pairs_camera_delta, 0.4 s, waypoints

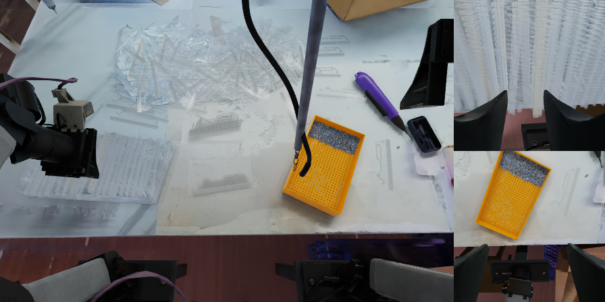R 317 -77 364, 0 -8 100, 100 2 0, 87. L -320 48 549, 4 19 98, 100 4 -4, 39. Camera 622, 0 -40 -92

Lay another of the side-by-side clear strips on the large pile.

R: position x=+0 y=+0 z=+0 | L: position x=-4 y=+8 z=+9 rotation rx=-0.6 ry=-1.4 rz=-1.3 grip=-12
